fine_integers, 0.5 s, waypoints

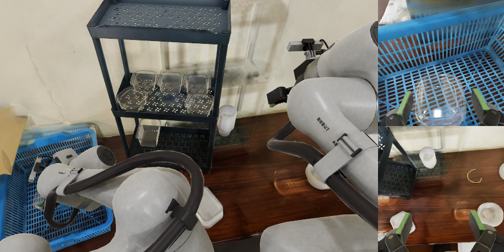R 355 -363 413, 50 2 -87, -1 -100 -3, 90. L 393 415 68, 11 77 -63, 99 -10 4, 91. Camera -117 -2 925, 64 -12 -76, -18 -98 0
35546,-36285,41290,-30097,309,-7987,9013,39342,41460,6821,-17902,-16414,-8885,9080

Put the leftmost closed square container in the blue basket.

35547,-36286,41293,-30096,309,-7988,9008,38640,39791,13891,-17877,-17731,-4333,8192
